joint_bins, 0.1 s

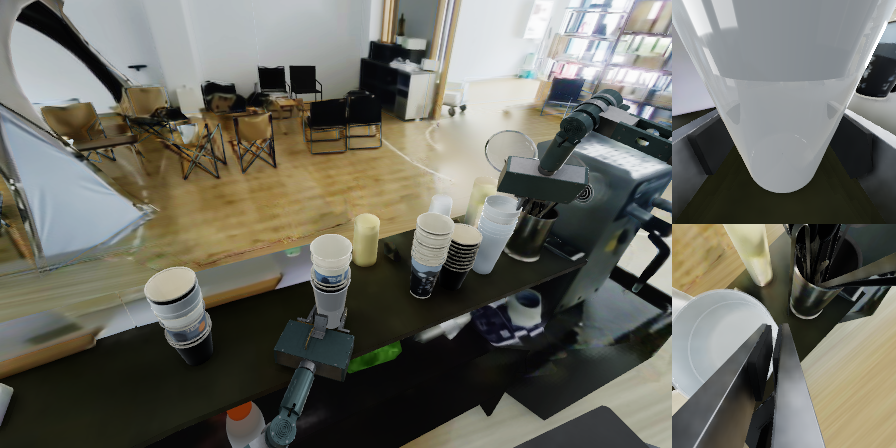R joints 10 20 -1 -83 67 81 56, 591 -694 233, 38 -33 -86, -67 -75 -1, 5. L joints -103 -110 155 -51 105 32 -114, 585 -181 35, 81 -58 -7, -58 -81 0, 62. Torso joints 275. Base. Head -20 35. Camera 99 -19 654, 77 -28 -57, -33 -94 1

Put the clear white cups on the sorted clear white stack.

128 128 128 128 128 128 128 55 128 128 128 128 128 128 128 190 128 128 128 128 128 128
